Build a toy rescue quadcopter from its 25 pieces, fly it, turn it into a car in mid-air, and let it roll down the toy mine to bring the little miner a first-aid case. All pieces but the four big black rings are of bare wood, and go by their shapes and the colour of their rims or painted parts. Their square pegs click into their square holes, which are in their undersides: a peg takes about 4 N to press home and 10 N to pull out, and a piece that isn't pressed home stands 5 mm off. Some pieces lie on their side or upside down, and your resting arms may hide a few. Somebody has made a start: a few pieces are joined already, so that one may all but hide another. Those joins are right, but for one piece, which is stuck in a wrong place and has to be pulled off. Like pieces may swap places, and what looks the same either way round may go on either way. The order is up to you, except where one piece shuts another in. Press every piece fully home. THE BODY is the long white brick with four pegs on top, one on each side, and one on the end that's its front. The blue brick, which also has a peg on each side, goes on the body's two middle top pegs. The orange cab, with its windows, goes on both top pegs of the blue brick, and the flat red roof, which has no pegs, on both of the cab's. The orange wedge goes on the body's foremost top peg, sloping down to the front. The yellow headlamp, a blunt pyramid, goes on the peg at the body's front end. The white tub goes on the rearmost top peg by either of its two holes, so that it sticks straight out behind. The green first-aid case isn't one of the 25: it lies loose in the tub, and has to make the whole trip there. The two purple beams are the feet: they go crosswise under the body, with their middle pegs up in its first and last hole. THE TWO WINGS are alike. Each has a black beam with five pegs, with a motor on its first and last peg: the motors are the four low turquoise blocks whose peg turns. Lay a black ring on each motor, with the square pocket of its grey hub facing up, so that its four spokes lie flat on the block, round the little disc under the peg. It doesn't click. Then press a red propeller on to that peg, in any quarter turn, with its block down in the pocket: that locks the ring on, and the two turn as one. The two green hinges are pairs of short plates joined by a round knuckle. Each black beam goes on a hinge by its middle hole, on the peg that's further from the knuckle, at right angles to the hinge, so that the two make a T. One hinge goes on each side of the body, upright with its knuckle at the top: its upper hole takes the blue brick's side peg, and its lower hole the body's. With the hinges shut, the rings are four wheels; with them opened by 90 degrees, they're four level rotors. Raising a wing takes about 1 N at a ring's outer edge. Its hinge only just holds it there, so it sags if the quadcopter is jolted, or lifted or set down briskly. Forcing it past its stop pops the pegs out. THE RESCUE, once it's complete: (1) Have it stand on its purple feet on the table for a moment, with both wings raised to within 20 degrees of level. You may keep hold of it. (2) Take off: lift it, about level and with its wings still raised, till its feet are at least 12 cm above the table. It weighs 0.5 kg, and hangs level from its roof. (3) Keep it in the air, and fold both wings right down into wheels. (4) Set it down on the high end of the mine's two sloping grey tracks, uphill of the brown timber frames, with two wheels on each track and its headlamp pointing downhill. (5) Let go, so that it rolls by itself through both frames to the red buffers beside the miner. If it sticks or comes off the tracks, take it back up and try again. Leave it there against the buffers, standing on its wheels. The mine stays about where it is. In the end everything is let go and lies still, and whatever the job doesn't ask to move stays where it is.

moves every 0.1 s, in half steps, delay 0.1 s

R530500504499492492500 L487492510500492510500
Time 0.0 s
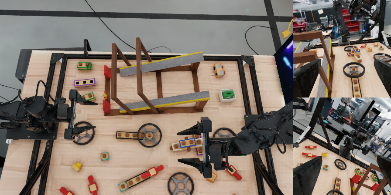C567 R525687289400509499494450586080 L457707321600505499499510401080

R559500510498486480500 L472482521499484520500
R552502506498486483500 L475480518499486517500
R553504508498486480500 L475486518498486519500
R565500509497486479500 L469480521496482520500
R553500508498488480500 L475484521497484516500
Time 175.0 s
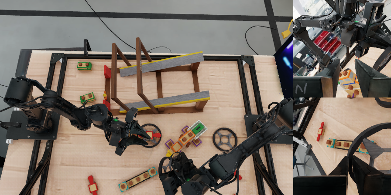C567 R514731271421561508555565552006 L504709299592500461472570435022

R490470510514500527496
R490472510514502527496
R490472510512506526496
R488472511512506526496
R490474512514506524496
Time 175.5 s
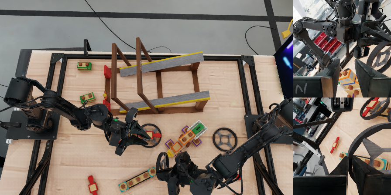C567 R510723274409538515539570560006 L504709299592500461472570434022

R491474511512508523496
R491474514511510522496
R491474511511512522496
R490474512509514520496
R491472511509514518496
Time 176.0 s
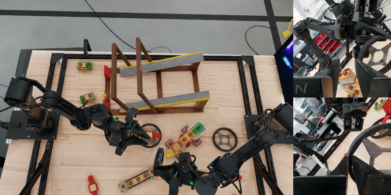C567 R508716276405517526530571564006 L504709299592500461472570434022

R495482506504508511496
R496486505504508508496
R493484505504508511496
R493482505504508511496
R496488505502506507496
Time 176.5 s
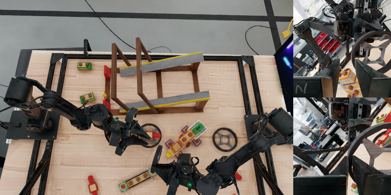C567 R506712278406507532528571565006 L504709299592500461472570434022

R497494503502504504496
R496490505502506504496
R496490505502506504496
R497490503501506506496
R496490505501506506496
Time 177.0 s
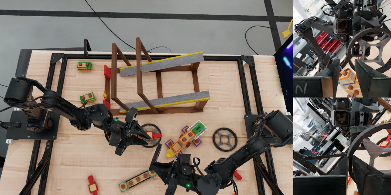C567 R505710279407502537527571565006 L504709299592500461472570434022

R497490503502506504496
R497496500
hold
hold
hold
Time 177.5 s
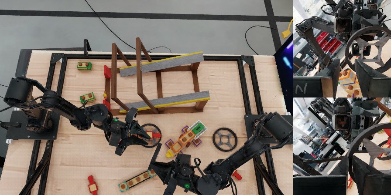C567 R505709279408500540528571564006 L504709299592500461472570434022

hold
L515500494
L527500489
L529500487
L523502488
L515502494
L512502495
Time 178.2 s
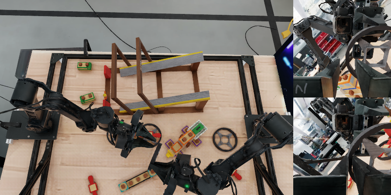C567 R505709279408500540528571564006 L510710296592500461472570434022

L511500493
L511500493
L509500495
L509498495
L511500496
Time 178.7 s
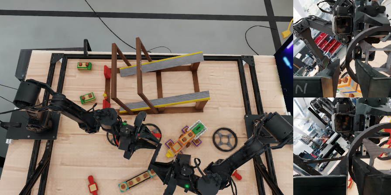C567 R505709279408500540528571565006 L512710295592500461472570434022

L509500495
L505502497
hold
L500502497500500503478
L500500500500500503478
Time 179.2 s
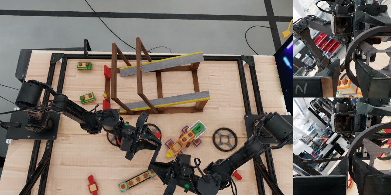C567 R505709279408500540528571565006 L514710295592501461472570434011

L500500500500500500490
L498500499500500500495
L500498500500500500495
hold
hold
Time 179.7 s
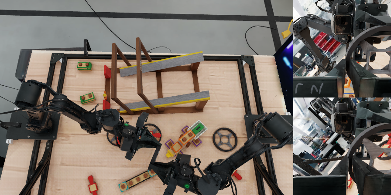C567 R505709279408500540527571565006 L514710295592501461472570435006

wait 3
R500500500500500500514
R502498501500500500512
R509500495500498500510
R519502490
R540502483
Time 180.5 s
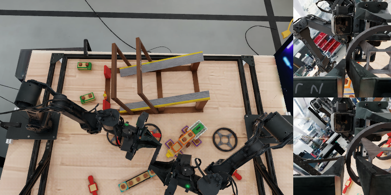C567 R506709278408500539527571565017 L514710295592501461472570435006

R555502478
R558510486497496495500 L493512489500502516496
R554512498496490492500 L487524481500502531496
R551518511493486489500 L482528478502502538496
R548522514493482486500 L482532478504500539496
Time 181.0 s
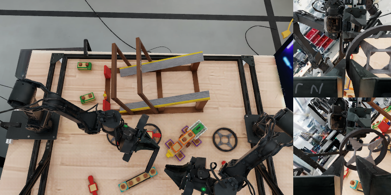C567 R520711277406505534527571565017 L511713292590517460459565435006

R547524515493482484500 L482528478506502536496
R547524515491484482500 L484530479507502539496
R547524515490486481500 L482526478508502538496
R548524517488488480500 L482528478508500538496
R548524517489490478500 L482528478509500536496
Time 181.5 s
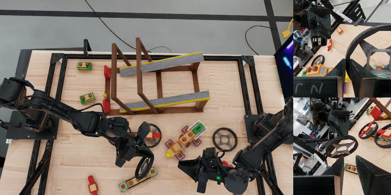C567 R531716280404520521529572563017 L507720287581544461441553439006

R548524517491490477500 L482528478509502536496
R548524517489492475500 L482528478512502536496
R548526517489494475500 L481528476512502536496
R548524517488498474500 L481528476513502537496
R550526518490498474500 L482528478515500536496
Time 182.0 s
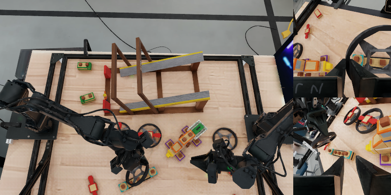C567 R544723285411544512542569558017 L502727281560573466425536445006

R550522515490500471500 L484528479516500534496
R548524517490502471500 L481530479516502534496
R550522515490506471500 L481528479516502534496
R548524517492508472500 L479528478518502535496
R548520514493510471500 L479528478519502534496
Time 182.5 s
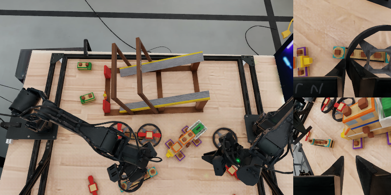C567 R557729290425565511561561551017 L497734275535591477416520450006

R550524518494510469500 L481528479520502532496
R550522518496512471500 L483528480521502531496
R548524517497516472500 L481526479521504531496
R548522517497518472500 L481526479521504531496
R550522518497520472500 L481526479523504532496
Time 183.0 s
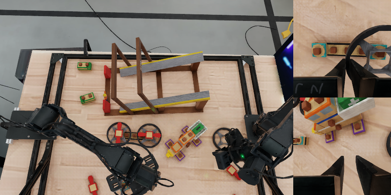C567 R569734294446582517580544540017 L492740270508599494411505455006

R550522518502522473500 L488518490515502520496
R550522518504524473500 L495504496505500507496
R550522518505526475500 L502500501
R548522517505526475500
R550522518508528475500
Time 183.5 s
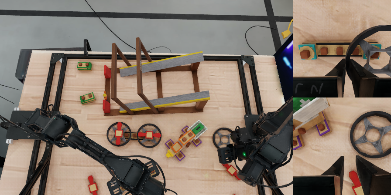C567 R582740299470591530595523522017 L490742269500600501411500455006

R550520518509530476500
R531512510506518487500
R526510509507516488500
R528512510509516489500
R531514510509518489500
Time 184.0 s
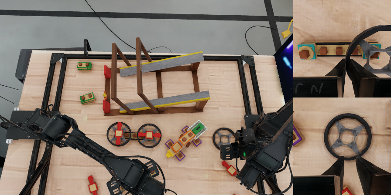C567 R589743302488591539599510507017 L490742269500600501411500455006

R519508505506512492500
R515506504505510494500
R515504504504510495500
R516506506505510494500
R512506505505508497500
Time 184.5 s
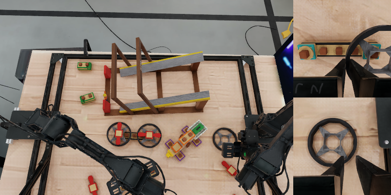C567 R595745304499589545600504496017 L490742269500600501411500455006

R510504503505506497500
R510504503503506497500
R509504502503506497500
R510504503503506497500
R506504502503504497500
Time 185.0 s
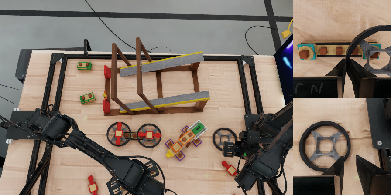C567 R597746305503588548600501491017 L490742269500600501411500455006

R503502503
hold
hold
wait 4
L500512500
L500522500
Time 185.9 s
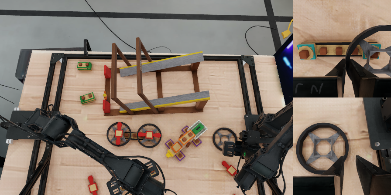C567 R598746305505587549599500490017 L490743269500600501411500455006

L500524500501500498496
L500516500
L498514499
L500512500
L500514500
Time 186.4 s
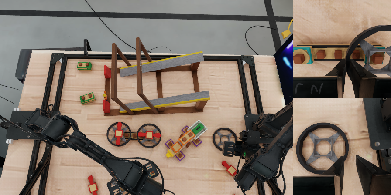C567 R598746305505587549599500490017 L490747269500600501410501455006

L500512500
L500512500
L500512500
L500508500
L497506500
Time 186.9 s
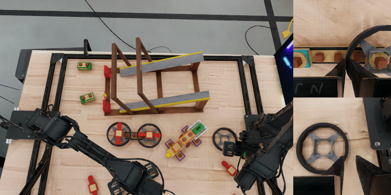C567 R598746305505587549599500490017 L490749269500600501411501455006

hold
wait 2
R502514507 L499502502500502500516
R503526515 L499500502500500500516
R502534523 L500484500502500501513
R502534523 L500464500
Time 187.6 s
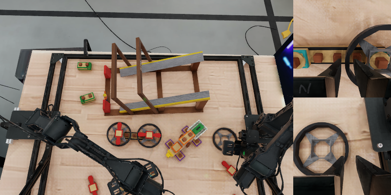C567 R598750307505587549599500489017 L490749269501600501410501455020

R502534523502500501500 L473462496500502500500
R503534521 L444470490498504499500
R501522514 L457484493
R499508504 L457498493500502500525
L441506493499504502525
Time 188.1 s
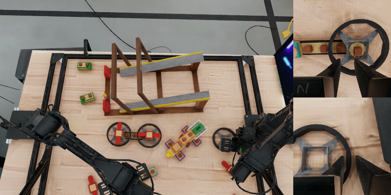C567 R598756311505587549599501489017 L481743268500600502410501457029

L426508489499506502516
L450504492
R502500501503500500483 L451502493
R500500500502500501483 L440502492500502500500
R500498500500500500493 L425506487499506502500
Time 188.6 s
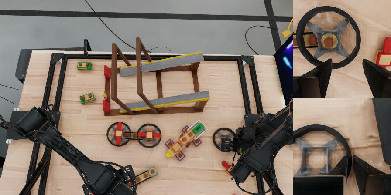C567 R599756311505587549599501490007 L468744266500600502408501460045

L450504495
R500484500 L454512493
R501466498 L444520490498504499500
R500456497 L429528488
R501472498 L455518494
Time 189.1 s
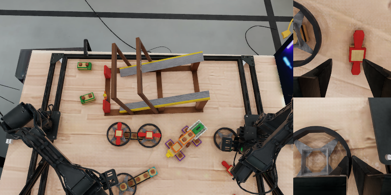C567 R598752311505587550599500490006 L453747263500600501407500463045

R496464486 L484506497
R493446474
R491434467499500502496
R477436481496500505496
R461438494494498508496
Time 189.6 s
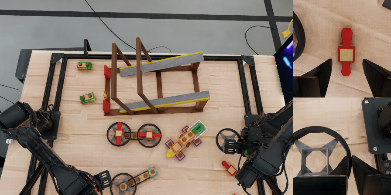C567 R596739306504587548599502489006 L449748262500600501407500463045

R453440500492496509496
R450444500492494509496
R449446502492496509496
R448444504492496509496
R467464502495496506496
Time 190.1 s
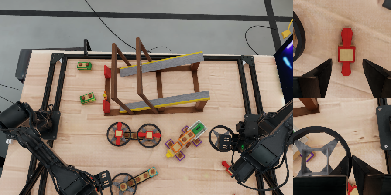C567 R583725306496591542599509492006 L449748262500600501407501463045

R462472499496492505496
R447472495497488503496
R437466495496486505496
R434476489500482503496
R429486485503480500496
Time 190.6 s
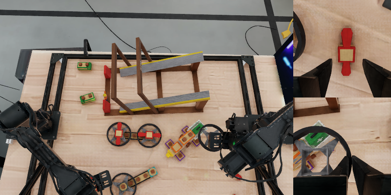C567 R572719305490591539599511500006 L449748262500600501407501463045

R427490481505478497496
R455492489503486500496
R456496487504486498496
R443498484505482497496
R426496480507476495496
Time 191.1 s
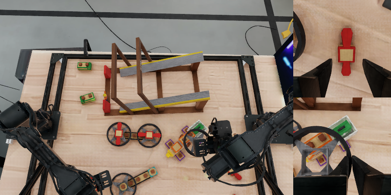C567 R556717301485590541598508517006 L449748262500600501407501463045

R452498486504484498496
R453500487507484498496
R443502481508482496496
R428500477508478496496
R455502486504486498496
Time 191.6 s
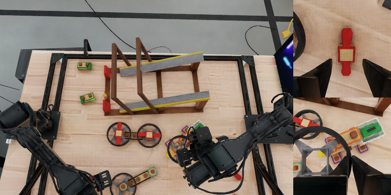C567 R541718296481588543594504533006 L449748262500600501407501463045

R462514484504490498496
R451526478505488497496
R445528473505488497496
R452536473503492500496
R457546470502494501496
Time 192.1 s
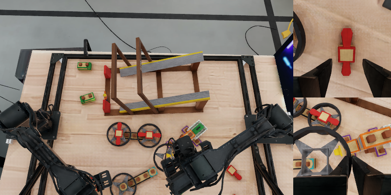C567 R531723292480587544591501541006 L449748262500600501407501463045

R462552471
R475534480
R480528483501498498496
R481526482
R482526485
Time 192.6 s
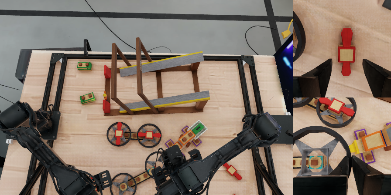C567 R523735286479587544590500543006 L449748262500600501407501463045

R485520487502498501496
R489518491
R491514492
R492510494
R492508494
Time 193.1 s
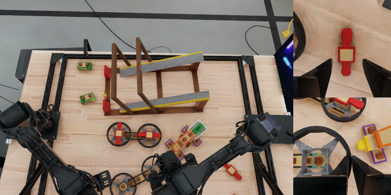C567 R520739284478587545590500544006 L449748262500600501407501463045

R494508495
R495506496
R495506496
R495508493
R497504495
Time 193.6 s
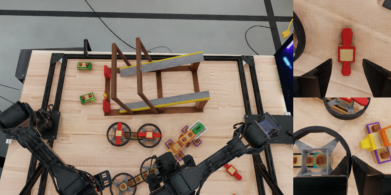C567 R519741283478587545590500544006 L449748262500600501407501463045

hold
hold
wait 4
R499512502
R500524503
R503526503
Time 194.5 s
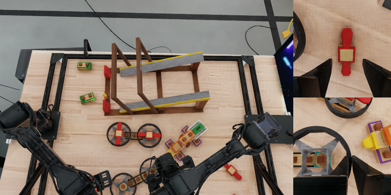C567 R519742282478587545590500544006 L449748262500600501407501463045

R502518501
R502516501
R500516500
R501514498
R500512500
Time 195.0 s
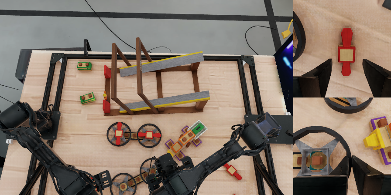C567 R519747283478587545590500544006 L449748262500600501407501463045

R502512501
R500510500
R500508500
R502504501
hold
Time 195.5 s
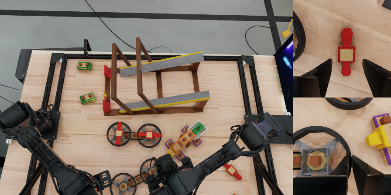C567 R519749283478587545590500544006 L449748262500600501407501463045

hold
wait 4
R500500500500500500517 L500516500
R500500500500500500517 L500532500
R502486494500500500513 L499540502500502503500
R506476487 L502540501
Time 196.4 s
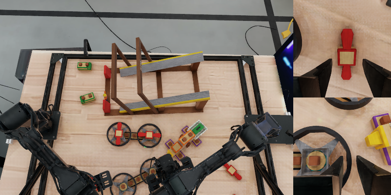C567 R519749283478587545590501544021 L449753262500600501407500464045

R529468480496498499500 L500524500
R549466478494496498500 L498508499
R564484485493492496525 L500500500500500500467
R572502495494492495525 L500502500500500500467
R572508500494492495516 L500500500500500500478
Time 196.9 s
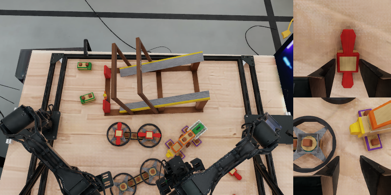C567 R531743279478589540588499548043 L449756263500600501407500464030

R571508496494490495500 L498486499500500500483
R573508496493490496500 L500470500500500500483
R573508496493490496500 L501462498500500500483
R572508497493492496500 L513458506
R573508496494490495500 L528452510500496500490
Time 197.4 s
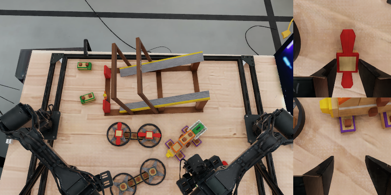C567 R549744279479592534583499555045 L450749263499600501407500464030

R571508496494490495500 L535450511
R572508497494490495500 L545464511500496497490
R573506496493490496500 L555478515501496498490
R571506496493492496500 L561484517498494499490
R571508496494492495500 L560492518500494500490
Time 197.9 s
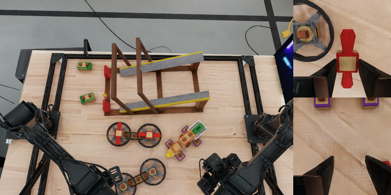C567 R565746279479594528579499562045 L460741266500600501408500461030

R571508499494492495500 L562496520
R565508499494492495500 L558498517501496498490
R543504499496494499500 L538498511
R534502497496496499500 L532498508500496500490
R534502497496496499500 L532496508
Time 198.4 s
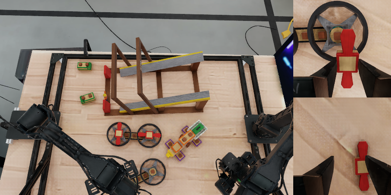C567 R580747279480596522575500567045 L473741269500600501410500457030

R533504498497496497500 L531496510
R527502499 L523496506
R523502498498498499500 L517500504500498500490
R517500498497498500500 L516498506
R513502500 L513498503
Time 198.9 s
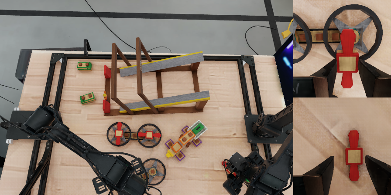C567 R587747278481596520573500569045 L479740271500600501410500456030

R511500499498498499500 L512500502
R511502499 L510500503
R511502499 L510498503
R511500499498498499500 L510498503500498500490
R508500499 L507498501
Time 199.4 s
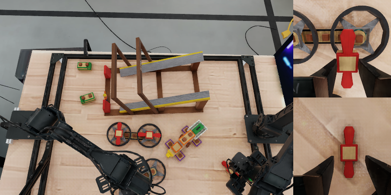C567 R589748278481596519572500570045 L481740272500600501411500455030

R504500501
hold
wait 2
L496506486
L492512475
L491512470
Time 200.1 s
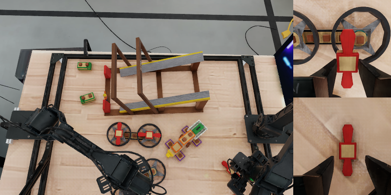C567 R590748278482597518571500570045 L481741270500600501411500455031

L497506482
L497504487
L499504486
L499506486
L497506487
